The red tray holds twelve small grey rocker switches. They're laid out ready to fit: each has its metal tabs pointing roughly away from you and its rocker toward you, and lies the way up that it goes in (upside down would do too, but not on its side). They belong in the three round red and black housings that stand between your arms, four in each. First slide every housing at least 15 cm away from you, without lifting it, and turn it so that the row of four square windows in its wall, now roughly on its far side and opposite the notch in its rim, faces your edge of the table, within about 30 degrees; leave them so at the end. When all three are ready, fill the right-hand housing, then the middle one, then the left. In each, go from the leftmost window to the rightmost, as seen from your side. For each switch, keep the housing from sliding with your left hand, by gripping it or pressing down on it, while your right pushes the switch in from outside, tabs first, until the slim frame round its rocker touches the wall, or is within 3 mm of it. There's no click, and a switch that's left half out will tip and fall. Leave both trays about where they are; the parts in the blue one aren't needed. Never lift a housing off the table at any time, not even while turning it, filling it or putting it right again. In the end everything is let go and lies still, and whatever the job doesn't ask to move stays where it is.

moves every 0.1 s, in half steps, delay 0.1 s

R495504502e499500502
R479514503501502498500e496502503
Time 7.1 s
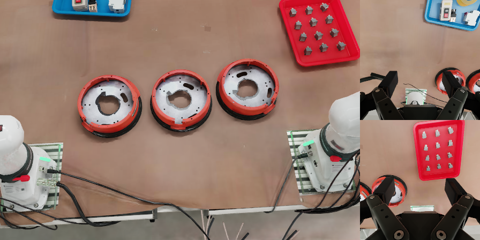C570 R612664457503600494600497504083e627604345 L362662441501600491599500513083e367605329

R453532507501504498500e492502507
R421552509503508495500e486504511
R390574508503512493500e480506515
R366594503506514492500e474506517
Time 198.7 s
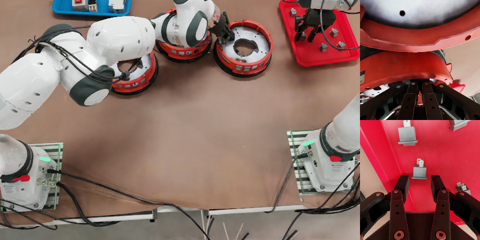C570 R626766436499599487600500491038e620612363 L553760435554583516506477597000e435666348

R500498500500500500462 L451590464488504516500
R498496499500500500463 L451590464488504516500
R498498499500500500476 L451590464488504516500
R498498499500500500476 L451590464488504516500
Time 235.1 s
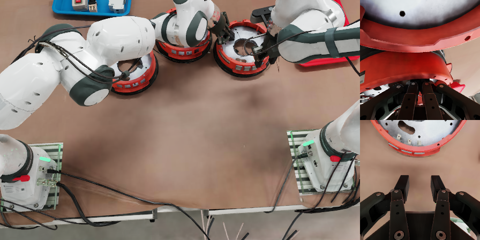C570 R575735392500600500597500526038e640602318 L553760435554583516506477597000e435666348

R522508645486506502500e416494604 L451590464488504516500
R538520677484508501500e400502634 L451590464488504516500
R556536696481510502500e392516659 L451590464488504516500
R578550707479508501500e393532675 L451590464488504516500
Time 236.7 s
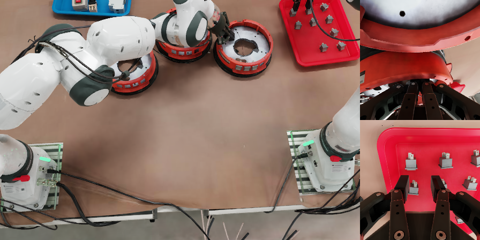C570 R624756468507599488599495516038e615622375 L553760435554583516506477597000e435666348

R473488492498500510500 L451590464488504516500
R482490491498500508500 L451590464488504516500
R487490494 L451590464488504516500
R495492496 L451590464488504516500
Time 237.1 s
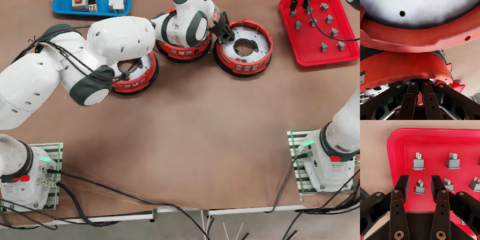C570 R621755467503599487599500517038e615622375 L553760435554583516506477597000e435666348

R498494495 L451590464488504516500
R501498494 L451590464488504516500
R501500494 L451590464488504516500
R503502495 L451590464488504516500
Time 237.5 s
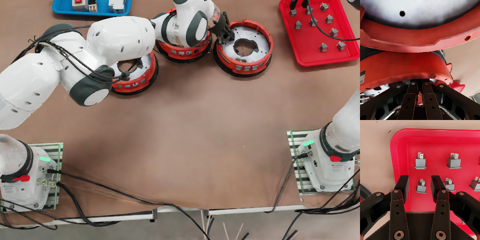C570 R621754467502599487599500517038e615622375 L553760435554583516506477597000e435666348

R503504495 L451590464488504516500
R502502496 L451590464488504516500
L451590464488504516500
L451590464488504516500
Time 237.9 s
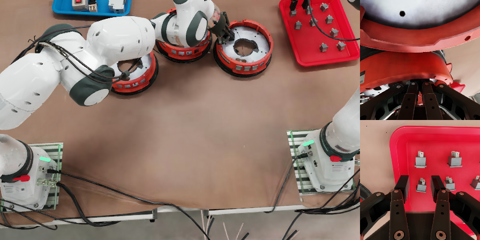C570 R621755466502599486599500517038e615621375 L553760435554583516506477597000e435666348

L451590464488504516500
L451590464488504516500
L451590464488504516500
L451590464488504516500
L451590464488504516500
L451590464488504516500
L451590464488504516500
L451590464488504516500
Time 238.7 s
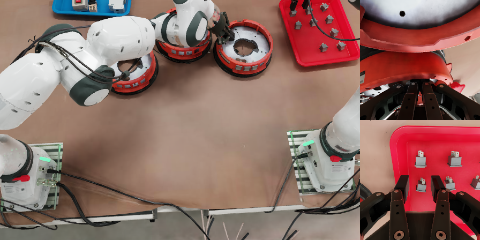C570 R621754466502599487599500517038e616621374 L553760435554583516506477597000e435666348

L451590464488504516500
R500516500 L451590464488504516500
R500530500 L451590464488504516500
R500542500 L451590464488504516500
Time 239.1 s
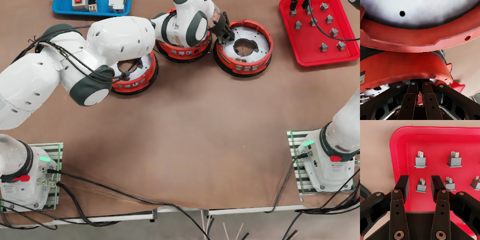C570 R621755466502599487599500517038e616621375 L553760435554583516506477597000e435666348

R502548501 L451590464488504516500
R503546504 L451590464488504516500
R503542508 L451590464488504516500
R503538508 L451590464488504516500
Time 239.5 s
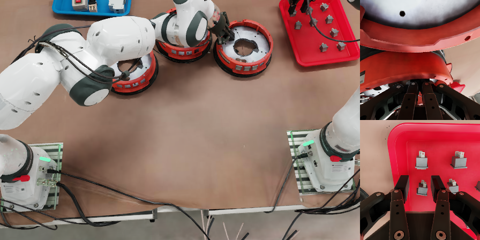C570 R621760465501599487599501517038e615622376 L553760435554583516506477597000e435666348

R502536510 L451590464488504516500
R502532510 L451590464488504516500
R504532511 L451590464488504516500
R504530511 L451590464488504516500
